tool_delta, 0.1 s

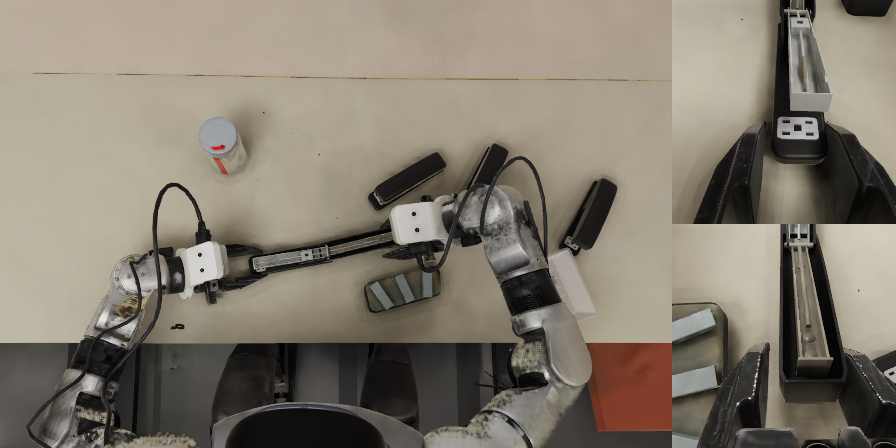R 101 819 110, -69 71 -15, -19 2 98, 33. L -84 845 78, 89 43 16, 19 -1 -98, 29. Camera 855, 3 99 16, 100 -3 0

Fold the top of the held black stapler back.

R500501496499500499512 L501501501500500500471
